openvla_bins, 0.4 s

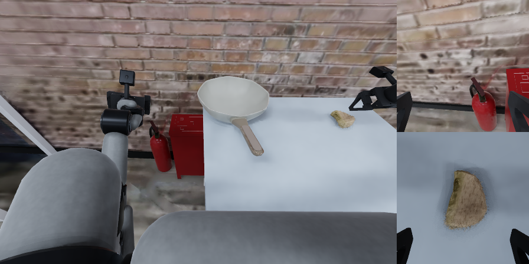R 618 -94 610, -6 28 96, 99 -9 8, 89. L -248 -124 615, -19 -41 89, 97 6 23, 89. Base. Camera 478, 0 -70 -72

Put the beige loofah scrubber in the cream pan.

130 132 128 152 144 147 252 128 128 128 128 128 128 252 128 128 128
